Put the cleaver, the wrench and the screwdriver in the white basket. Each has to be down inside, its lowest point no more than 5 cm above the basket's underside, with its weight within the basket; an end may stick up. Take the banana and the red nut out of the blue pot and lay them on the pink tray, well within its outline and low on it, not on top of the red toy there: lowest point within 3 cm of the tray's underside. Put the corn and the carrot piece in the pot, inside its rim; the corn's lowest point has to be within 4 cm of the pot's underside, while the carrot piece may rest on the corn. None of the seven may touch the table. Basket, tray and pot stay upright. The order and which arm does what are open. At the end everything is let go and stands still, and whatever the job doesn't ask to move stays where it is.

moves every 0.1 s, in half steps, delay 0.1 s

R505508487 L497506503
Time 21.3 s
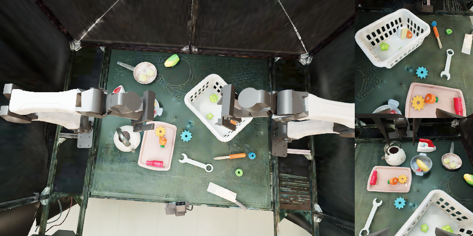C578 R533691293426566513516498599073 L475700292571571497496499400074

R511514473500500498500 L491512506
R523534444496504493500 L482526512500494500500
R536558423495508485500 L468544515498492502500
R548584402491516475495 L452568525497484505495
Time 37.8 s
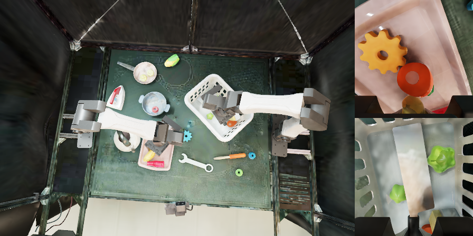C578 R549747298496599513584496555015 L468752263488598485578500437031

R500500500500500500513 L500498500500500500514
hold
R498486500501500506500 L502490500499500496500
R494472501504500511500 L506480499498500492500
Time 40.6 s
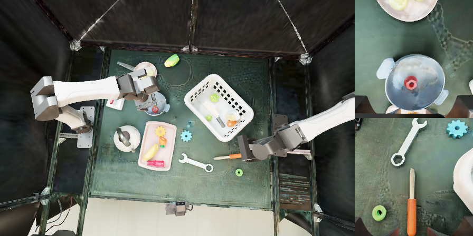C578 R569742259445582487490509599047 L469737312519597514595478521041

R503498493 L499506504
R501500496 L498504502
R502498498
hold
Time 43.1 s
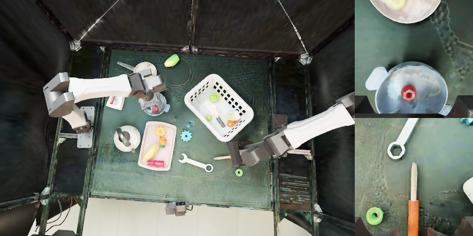C578 R567749257459591492489503599047 L472745315510599511596487524041

R468528495510502481500 L496542501495500513500
R482526500507502486500 L495532497496500509500
R486514501504502491500 L495520497497500507500
R484508501503502495500 L498516498
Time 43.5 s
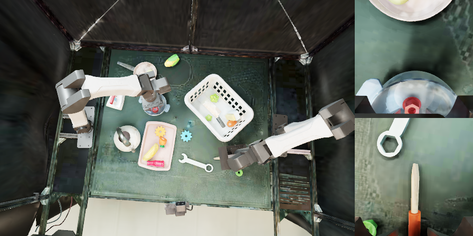C578 R566756256472596499489498599047 L471753315501600508597497525041

R482504500502502498500 L498514498499500504500
R484506501 L498512498
R484506501 L500508498
R484506501 L500506498
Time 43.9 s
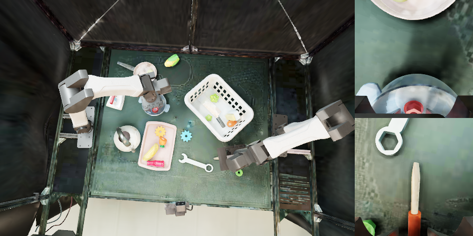C578 R566756256475597499488497599047 L470755315499600508597499525041

R484506501 L500506498
R484506501 L500506498
R484510501502504500460 L500506498498502502466
R484514501502504500460 L500506498498502502466
R489510504503504497468 L502504500500502500480
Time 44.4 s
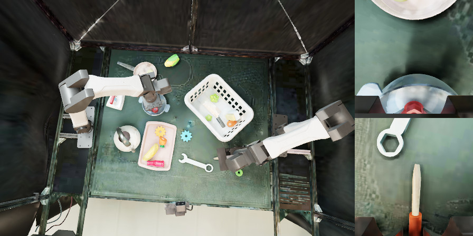C578 R565756256474597499488498599024 L470755315499600508597499525027

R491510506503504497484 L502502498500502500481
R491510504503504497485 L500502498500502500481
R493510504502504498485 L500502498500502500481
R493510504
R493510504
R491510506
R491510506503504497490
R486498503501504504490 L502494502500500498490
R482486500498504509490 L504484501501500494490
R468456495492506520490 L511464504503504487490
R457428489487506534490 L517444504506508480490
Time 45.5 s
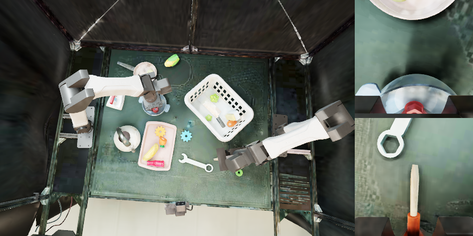C578 R565756256473596499488498599016 L471755315499600508597499525027

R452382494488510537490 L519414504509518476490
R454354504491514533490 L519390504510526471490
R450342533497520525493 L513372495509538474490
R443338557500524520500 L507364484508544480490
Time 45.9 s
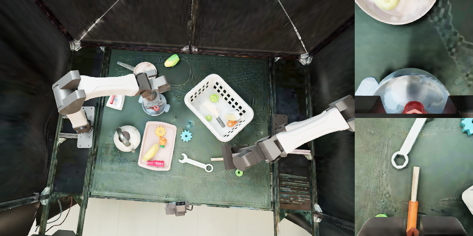C578 R562740256462592494490502599000 L472747316508599511598491516027

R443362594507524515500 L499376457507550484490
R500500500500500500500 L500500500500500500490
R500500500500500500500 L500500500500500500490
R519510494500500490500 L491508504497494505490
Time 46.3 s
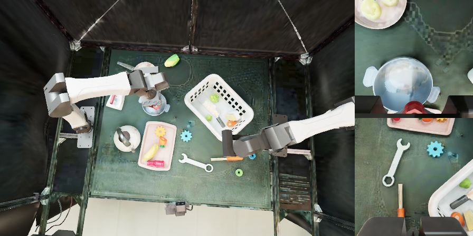C578 R557726262457590498499501600000 L474737314514598512599485501027

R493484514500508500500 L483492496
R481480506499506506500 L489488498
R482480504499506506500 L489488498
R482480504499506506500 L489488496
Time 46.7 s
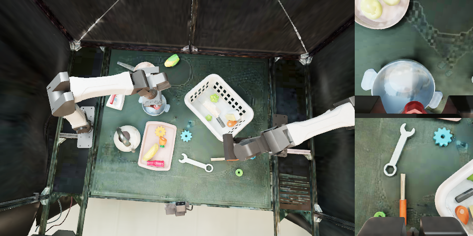C578 R560728262462592498498501600000 L474738315512599512599487502027

R484484501496506509514 L491474496501500496490
R490492500494506511506 L495458495504500489490
R500502498491504516507 L497446466505512485490
R510510498488502519500 L494442436504526483490
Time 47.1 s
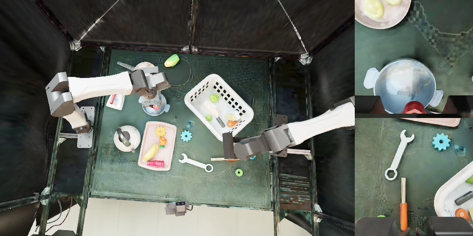C578 R558726262457590497499503600006 L473736314514598512599486502027

R526526498486502521515 L486482399504542491490
R530534496483500526509 L479524376502554500490
R533548485483498526525 L474556371502558508490
R535558474484494522519 L471564377501558512490
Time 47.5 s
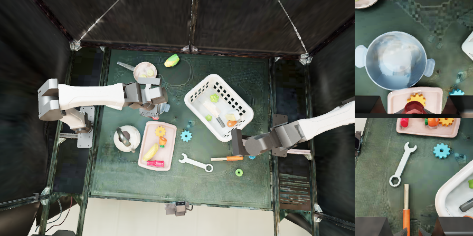C578 R559728262441581491499511599023 L472735299521597510596481480027

R531564471495492503520 L473562404501550516490
R525562472503492487509 L472568426501542522490
R512544481507496484506 L470562455501528524490
R510536490509498486500 L473554471500520520490
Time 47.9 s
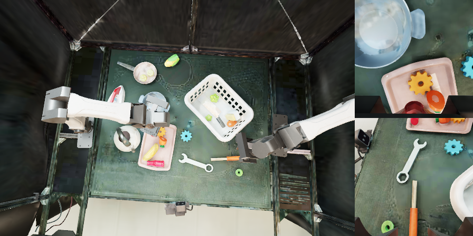C578 R562736257439578485494515599048 L469744283515599506589490456027

R505520497507502492500 L478540482499514516490
R504510499 L481534486501510514490
R500504502 L483528487500506510490
L485524489500506508490
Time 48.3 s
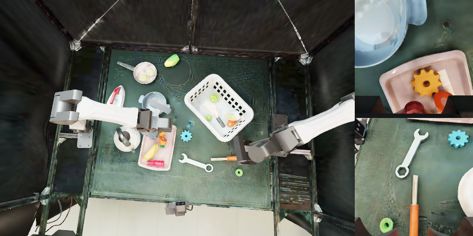C578 R563739256443581486494513599048 L467750281507600507587497451026

L488516492499504506490
L488514492499504506490
L490512492499504504490
L490510492
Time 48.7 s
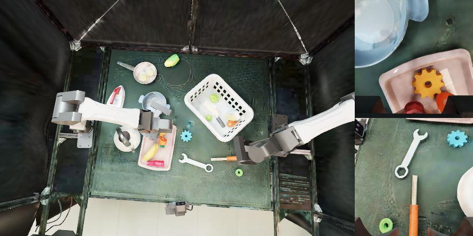C578 R563739256443581487495512599048 L467751281505600507587499451026

L490510492
L490510492
L492510493
L495506495
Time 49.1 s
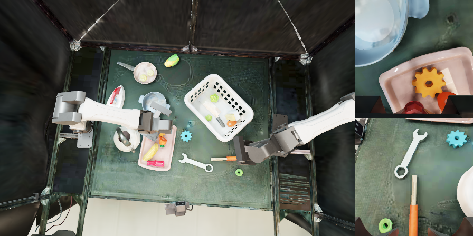C578 R563739256443581488495512599048 L466752281505600507587499450026

L497502497
hold
hold
hold
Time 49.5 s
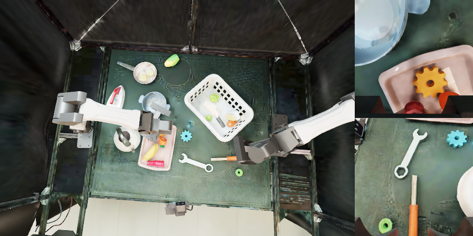C578 R563739256443581488495512599048 L465752280504600507586500449026

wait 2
L500508500
L500518500
L498516500500500502514
L496510501501500504512
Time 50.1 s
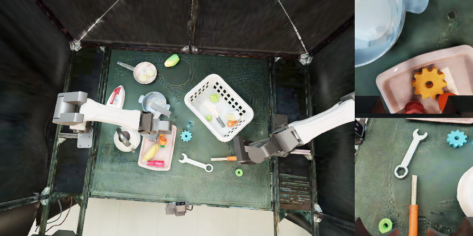C578 R563739256443581488495512599048 L466754280505600506586499449027

R497508497503498493500 L498502500500500502510
R490514492504498489500
R476526483510498479500 L500484502499500494500
R458526474511498475500 L501470504499500488500
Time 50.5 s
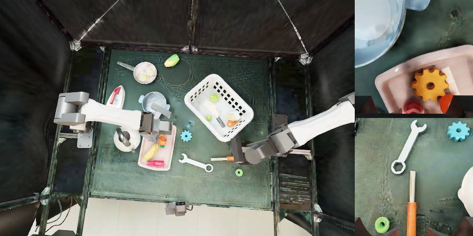C578 R563743256449585490496509600048 L465754280504600506586500449036

R458534474511500475500 L509442521502508481500
R470544482511502475500 L520412537503516475500
R486540491508502480500 L530406553510534479500
R493530495505502485500 L539412565517548484500
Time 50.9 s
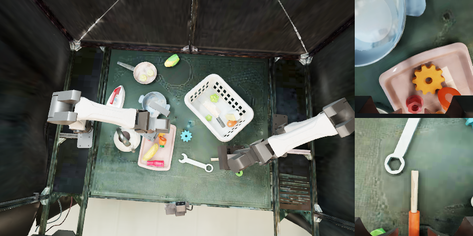C578 R560752254466594498496501600048 L465749282508599506583496444036

R493516497503500493500 L549420573522558489500
R491508496501500496500 L544428580527562494500
R489504494 L542448589533562499500
R491504496500500498500 L539468596537562502500
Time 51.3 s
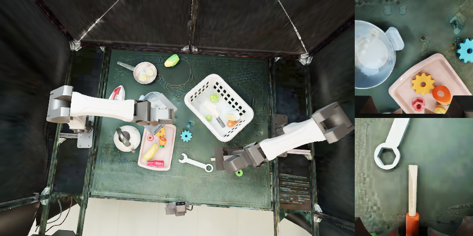C578 R562756254472596501496498600048 L470738290515598509564498424036

R491504496 L528502590532554507500
R491504496 L521524586529546510500
R491508496500500500460 L514536564519530514500
R491510496500500500460 L504540546514516517500
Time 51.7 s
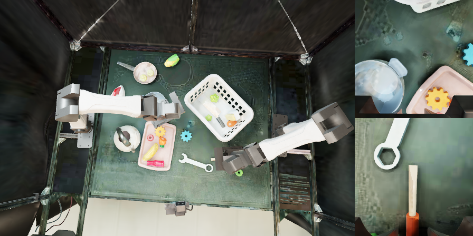C578 R561756254473596501496498600040 L474741301514597517542510410036

R493508497500500498468 L501530533509506514500
R498508500502500498484 L506520525506502509500
R498508500502500498485 L509506523507500503500
R498508500502500498485 L511502520
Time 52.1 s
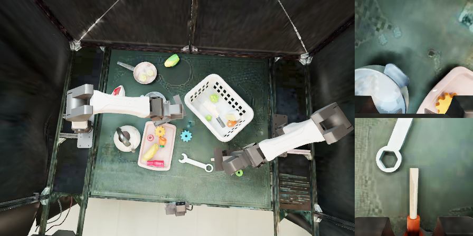C578 R560756254472596501496498600016 L472748303505598519534516407036

R498508500 L512496520505498497500
R498508500 L512494520505496497500
R498508500 L510494518506496499464
R498508500 L512494518505496497464
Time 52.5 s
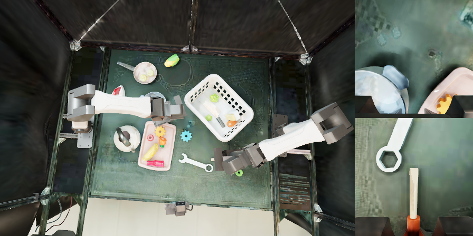C578 R560756254472596501496498600016 L472749303504598519534516407029

R498508500 L512492518505496497479
R498508500 L512490518505496497500
R498508500 L512490516505496497500
R498508500 L509492512
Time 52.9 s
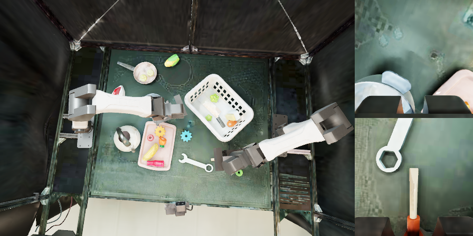C578 R560756254472596501496498600016 L473749305504598520535517408003

R498508500 L506494507
R498508500
R498508500
R498508500
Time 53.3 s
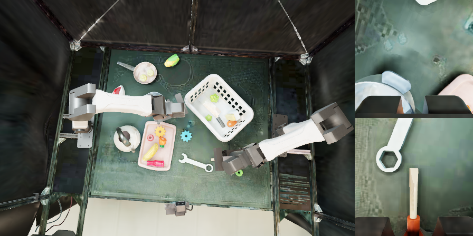C578 R560756254472596501496498600016 L474748306505597522535518408003

R498508500
R498508500
R498508500
R493496497498500502490 L498500498
R489484494495500507490 L495500497498502498497
R475452489490502521490 L491500496
R464420483484502532490 L487500495496506499497
R461374492485504536490 L481498490494508499497
R464348504490508531490 L475498487491510498497
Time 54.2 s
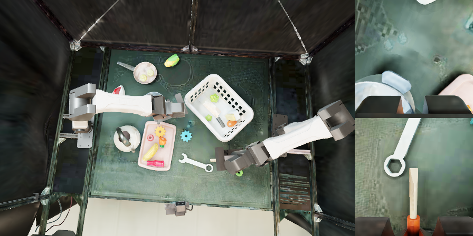C578 R559750253465594497496502600016 L473749306505598522535519408003

R461340535497512523490 L472494486491512496497
R455342559500516518490 L472486484490514494497
R454368600505516513490 L474482483488514492497
R454390620508512510490 L473484481488514492497
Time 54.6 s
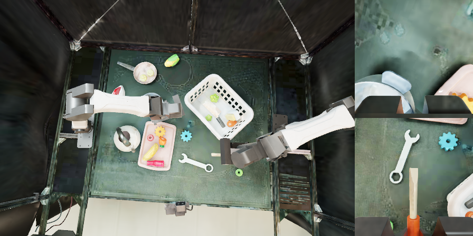C578 R555728259459591500504502600016 L470750305505598519531517406003

R458418638510508508490 L473488481488514492497
R459438642510504506490 L473490481489514494497
R462468645509500502490 L476492483489514494497
R464488647508498498490 L478494482490514492497
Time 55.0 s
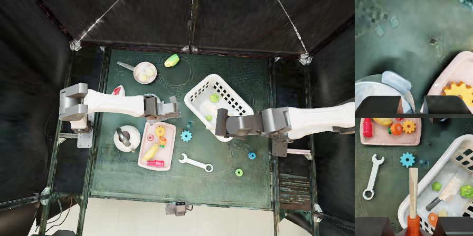C578 R549715283457590511518497598016 L466749304506599516527513405003

R465520639506494499490 L480494484490512492497
R461542629506492501490 L481494486492510493497
R470582597502488500490 L487496488493508495497
R482614569499488496490 L490498490495506495497
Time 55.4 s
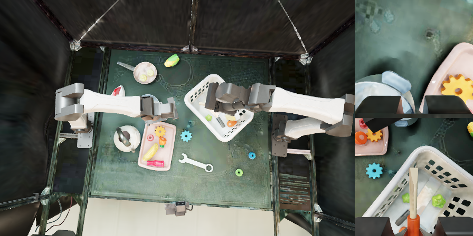C578 R542720307458589517523493597016 L464750303508599514523511403003

R508630529493488485490 L490502490495506495497
R524628505489490478490 L490504490495504495497
R523598495487492478490 L490504490495504497497
R520572496488496480490 L490506490493504497497
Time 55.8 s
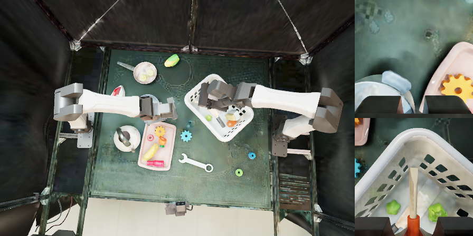C578 R542740312464592513519493598016 L464750303509599513523511403003

R516548499491496486490 L490506490493504497497
R513538501492498490490 L490508490493504497497
R511528502494498493490 L487508488493504497497
R511526502494500493490 L487506488494504499497
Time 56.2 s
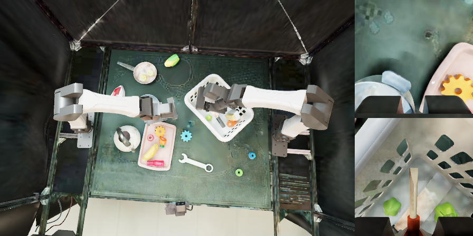C578 R543748312472596510517495598016 L465750303510599513523511403003

R509518502495500497490 L487506488494504499497
R507514503 L487506488494504499497
R507510505 L488506490494504499497
R507508503 L488506490494502501497
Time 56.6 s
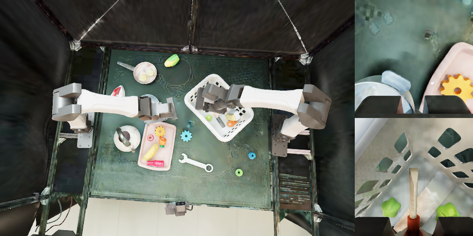C578 R544749311474596509517495598016 L465750303511598513522511403003

R507508503 L488506490495502503497
R507508503 L490506490495500503497
R507508503 L490506490495500503497
R504506501 L490506490
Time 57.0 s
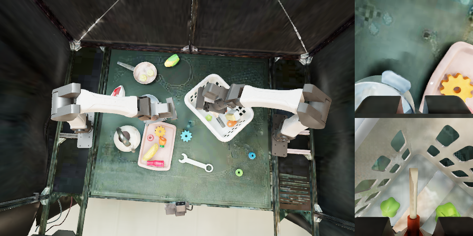C578 R544750312474596508517496598016 L465750303512598513521510403003

L490506490
L490506492
L490506492
L490506490
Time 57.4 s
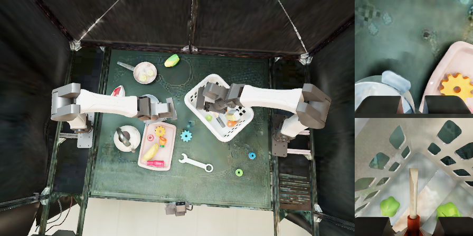C578 R545751312474596507517497599016 L465750303512598513521510403003

R500500500500500500515 L490506492497500503529
R500500500500500500515 L490506492497500503529
R500500500500500500514 L492504493497500503523
L504496499
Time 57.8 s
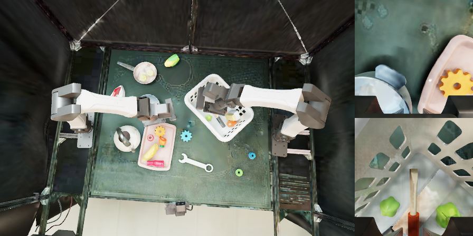C578 R545751312474596507517497599032 L463751302510599510520508402032

R496484501503500503500 L511482502503498493500
R493470504504500509500 L513470503504498489500
R484432503507502521500 L520440506505496476500
R478394501511504532500 L526412507507494466500
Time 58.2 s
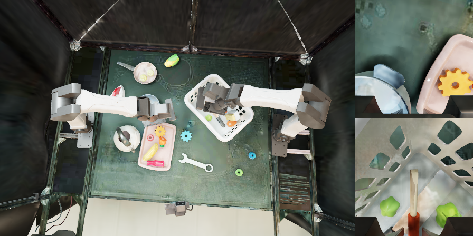C578 R544750312473596507517497599029 L463750301511599509521507402033

R476356483508506535500 L530392534512488461500
R478338464502508530500 L527390560513482464500
R467344433497510525500 L530420602516478472506
R453352404495512526500 L541442630519476475506
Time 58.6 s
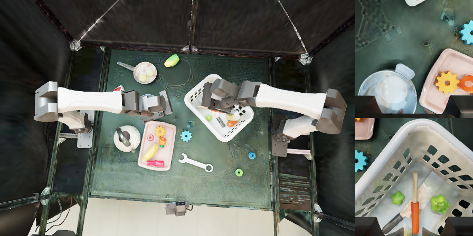C578 R544733309464593510519497598029 L466737306527596512528504404034

R452386375493514522500 L542470646520478481511
R454416363492518520500 L544486648522480487507
R459452357491522516507 L544502646519482494511
R461474357491526514507 L542512644518482498506
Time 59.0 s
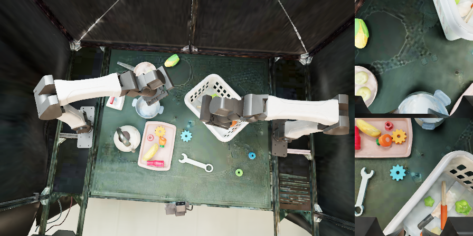C578 R537719287457590505518503598031 L472733327535591522543506410048

R460496361491528514509 L544510646518482498511
R454512363491528514505 L546506648518482496507
R455542377494528510509 L546506646516482499510
R457568389495526505506 L545506644516482499505
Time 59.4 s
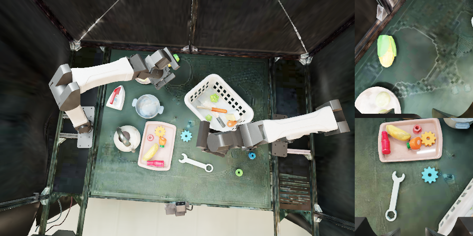C578 R531722263453588503522509597042 L478737349533589530553509416062

R463584422500524498505 L542506628515486501505
R471594449504520489500 L536506611513490503500
R478578476506516489500 L526502584511494504500
R481552486507510494500 L518500566509496504500
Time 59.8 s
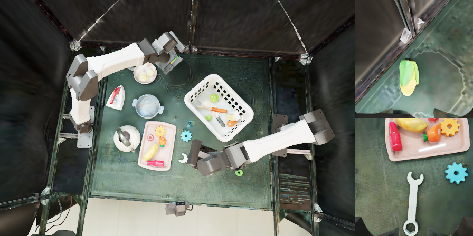C578 R525737250457590505530509595046 L485739368531588536560511421067

R481514488505506503500 L509498543507498505500
R483492489501504506500 L506498529507498505500
R485484489502504508500 L502500520507500505500
R485484489502502508500 L502500518507500503500
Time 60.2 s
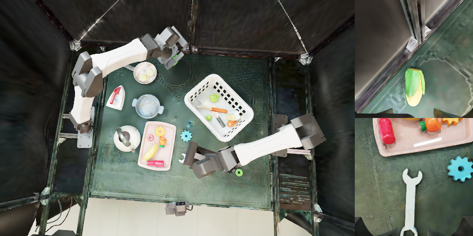C578 R525743249461592508532505594046 L486739372531588537561512421067

R485484489502502508500 L502502518507500503500
R485484489502502508500 L502502518507498503500
R485484489499502506500 L502500518505498503500
R488486492 L501500514
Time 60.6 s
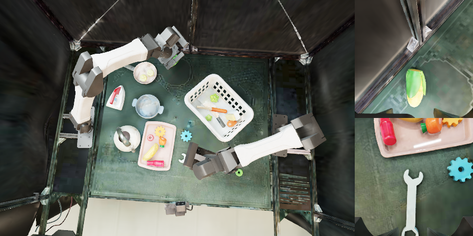C578 R524743249459591509533505594046 L486739373530588538560513421067

R493492497 L500498508
L498498502
hold
hold
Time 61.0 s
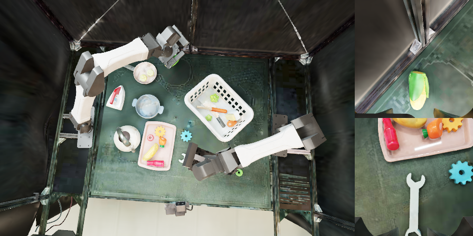C578 R523741248457590509533506594046 L487739374529587539561515422067

hold
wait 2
R494506499 L500504502504500499500
R488510501502500498500 L501504504510502498500
R476524501501502496500 L516514515517502494494
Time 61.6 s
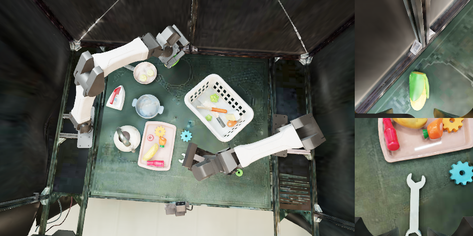C578 R522741248458590509533506594046 L487739375530586541561515422067

R466534503503504493500 L520528518522504497494
R469544509504504491500 L520534516515502501500
R478550511504504489500 L516548509504502507500
R493546516504504489500 L509562496496502511500
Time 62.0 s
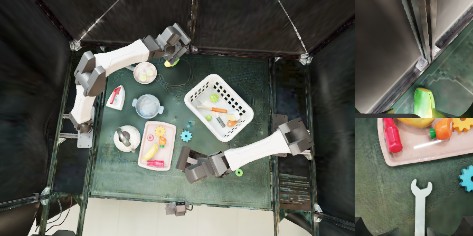C578 R517748246461591510534504594046 L491740381534580550562520424061

R500538518504504491500 L511554494496502509500
R502526518503502493500 L508536492497502507500
R501520516503502495500 L508528492499504504500
R499512515 L508518490
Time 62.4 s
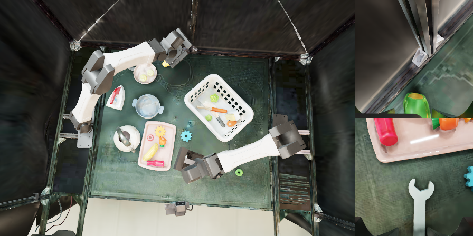C578 R518754246466593512534500594046 L491750381529583547561522424061

R499508515 L508510490
R497504515 L508504492
R497502515 L510502490
R497502515 L510502490
